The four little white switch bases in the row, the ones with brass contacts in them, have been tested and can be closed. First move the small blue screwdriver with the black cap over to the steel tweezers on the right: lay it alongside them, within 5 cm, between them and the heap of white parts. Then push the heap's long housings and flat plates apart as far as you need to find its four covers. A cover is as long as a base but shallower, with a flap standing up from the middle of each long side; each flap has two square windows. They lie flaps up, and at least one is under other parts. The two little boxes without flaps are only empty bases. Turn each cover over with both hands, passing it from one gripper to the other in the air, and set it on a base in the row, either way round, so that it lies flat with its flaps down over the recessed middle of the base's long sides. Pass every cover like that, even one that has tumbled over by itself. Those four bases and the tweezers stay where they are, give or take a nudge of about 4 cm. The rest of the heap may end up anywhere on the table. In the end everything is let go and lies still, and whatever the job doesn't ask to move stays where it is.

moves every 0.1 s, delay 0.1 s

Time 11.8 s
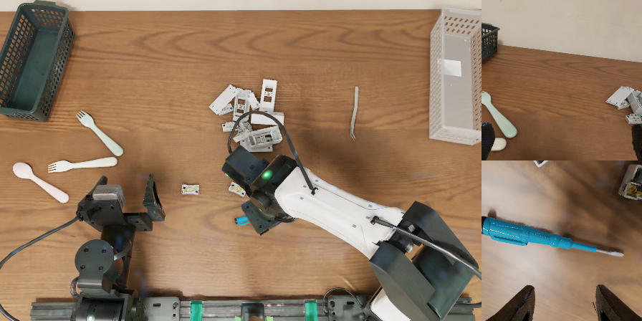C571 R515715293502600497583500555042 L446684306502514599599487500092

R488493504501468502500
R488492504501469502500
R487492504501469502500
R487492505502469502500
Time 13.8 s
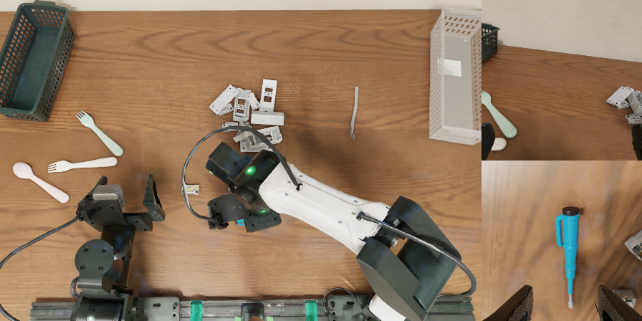C571 R508713294502600498474502597044 L446684306502514599599487500092

R493494504502496501500
R494495503501497501500
R497498501
R499500500
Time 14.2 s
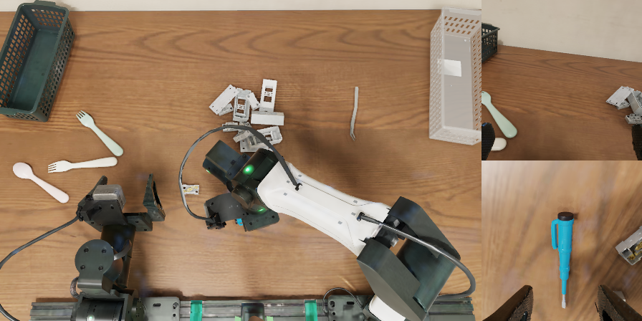C571 R506711295501600499470501596044 L446684306502514599599487500092

hold
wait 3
R503509502500502500500
R505517503500503500500
R509523502500504500500
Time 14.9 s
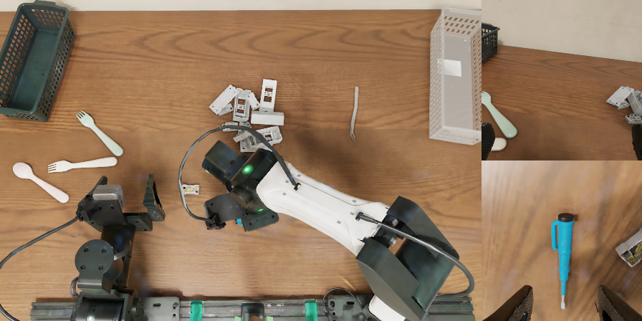C571 R506712295501600499470501595044 L446684306502514599599487500092

R513524498498504498500
R515523497497504497500
R512520498498504498500
R511518497498503498500
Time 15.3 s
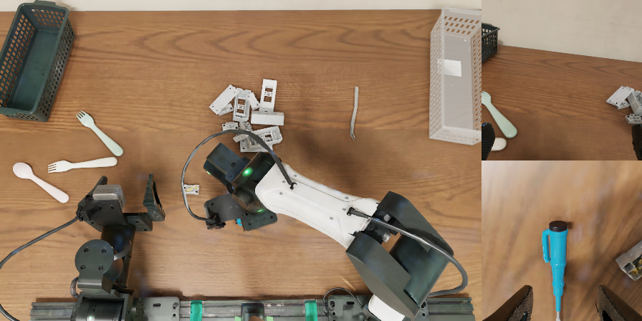C571 R505717296500600501471499596044 L446684306502514599599487500092

R511517496498503498500
R510517496498503498500
R510514496498503498500
R510514497498503498500
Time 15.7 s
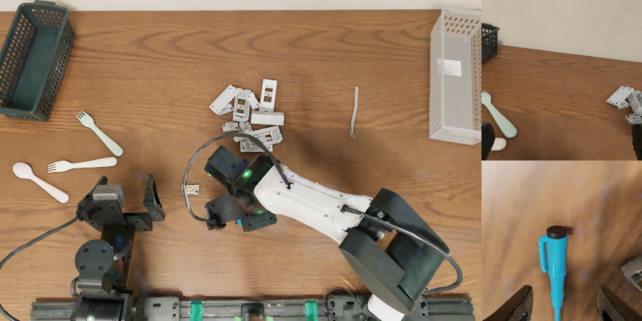C571 R506720296500600500471500596044 L446684306502514599599487500092

R510515497499503498500
R510514496499503498500
R512511495498503498500
R510509496498503498500
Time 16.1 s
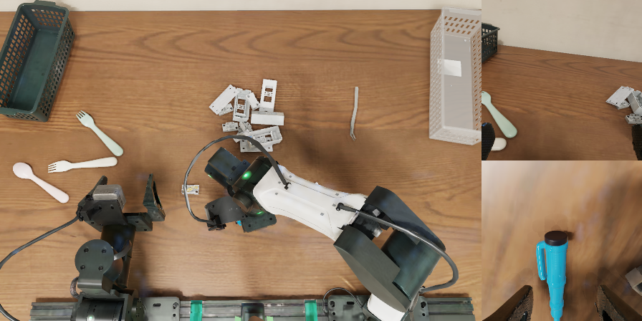C571 R506722296500600501471499596044 L446684306502514599599487500092

R510508496498503498500
R510507497498503498500
R509507497499503499500
R508506498499503499500
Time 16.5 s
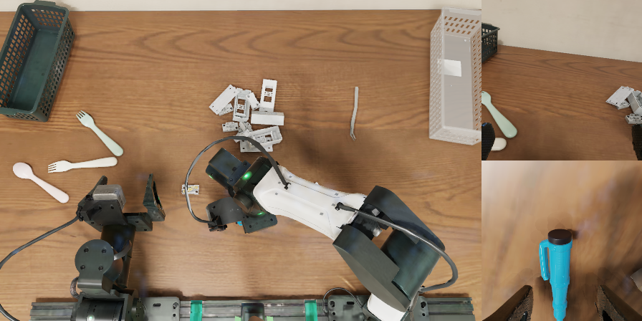C571 R507723296501600500471500596044 L446684306502514599599487500092

R505503498
hold
hold
hold
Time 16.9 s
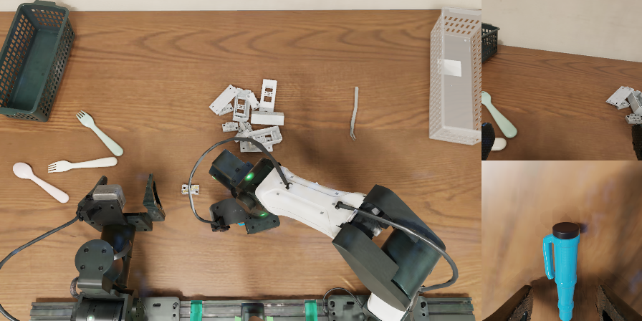C571 R508724296501600499473501596044 L446684306502514599599487500092

hold
hold
hold
R500499501500500500463
R500499501500500500463
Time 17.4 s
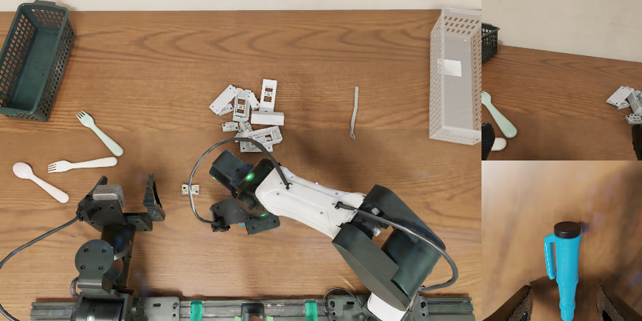C571 R508724295502600499473501596034 L446684306502514599599487500092

R500499501500500500484
hold
hold
hold
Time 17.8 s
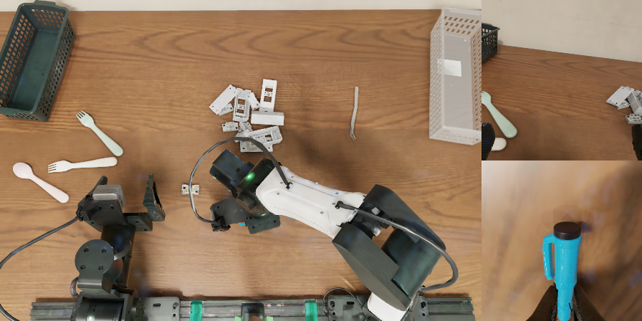C571 R508724296502600499473501596012 L446684306502514599599487500092

R499499500500499500504
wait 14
R499485501 L504500503498501500500
R500470501 L508501506496501501500
R498471502 L508501505496501501500
R502470515504501504500 L505496505497500501500
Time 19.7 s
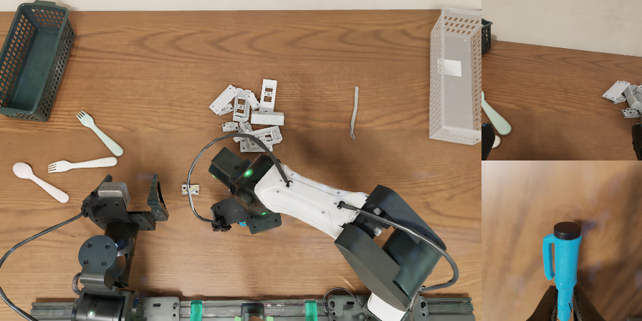C571 R509721295505600497473504596012 L449686306505518598599488497092

R512472524503502504500 L504489506499499500500
R520471531502502503500 L506488507498499500500
R514476525503501503500 L504485506
R514480525503506503500 L505485508500499500495
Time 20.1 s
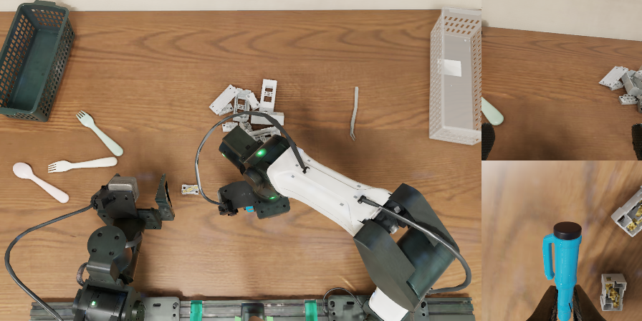C571 R514714302503600497476504597012 L452689308507525597599489496092

R519483527503513502500 L508484511499500500495
R517486524502513502500 L508486510
R515490522502517502500 L510486512497500500500
R514495519501521501500 L513486513496500500500
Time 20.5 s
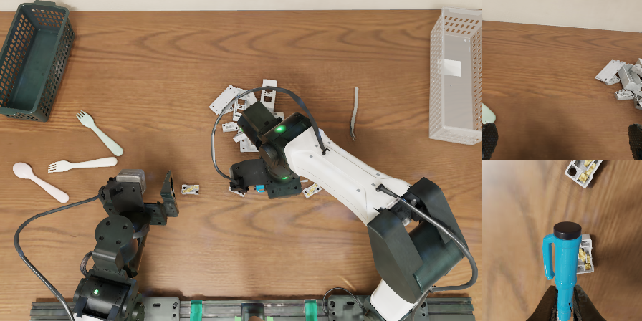C571 R519710310502600499486501599012 L455689310509531595599490494088

R516498521501526501500 L517486517495501500500
R518501522500528501500 L518486518495500500500
R518504521499529500500 L518487519494500500494
R518504521499530500500 L519486520494500500494
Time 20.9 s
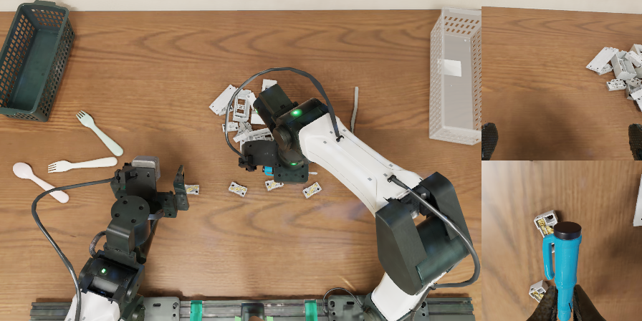C571 R525708318501600501509499600012 L461690313511541590599492491087

R518503521499530500500 L519488519493501500495
R518503521499531500500 L520490519493501500500
R518504522499531501500 L521491519493501500500
R518504522499531501500 L522489519493502499500
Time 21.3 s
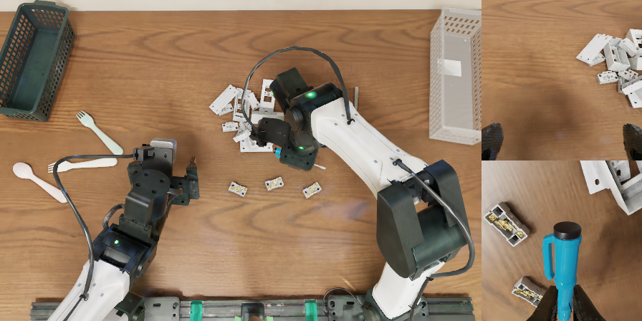C571 R530709325500600501536499593012 L467691318513553584599493489081

R518504521499531501500 L521489519493502499495
R518504521499530501500 L523490520493502499495
R517504520498530501500 L526491519493503499495
R517505521498531501500 L527492519492504499500
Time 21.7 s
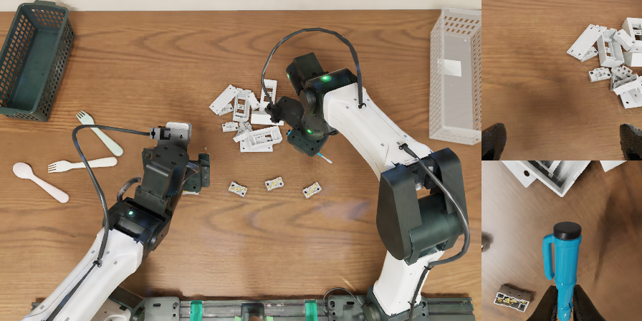C571 R537709333500600501561499579012 L473691323513563577599495488076

R517505521499531501500 L527491519492504499500
R517505521499531501500 L527491519492504498500
R518504521499531501500 L528492519492504498500
R518504522499531501500 L528493519492504498500
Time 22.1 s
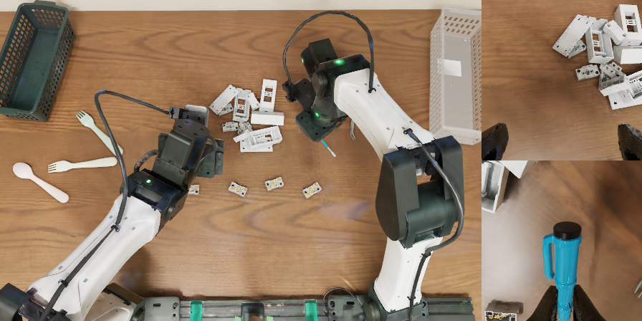C571 R542710340500600501579499562012 L479691328513571569599496486074

R518505521499531501500 L529494519492505498493
R517505521499531501500 L529494518492505498494
R517505521499531501500 L529494518491505498495
R518505521499531501500 L530495518491505498500
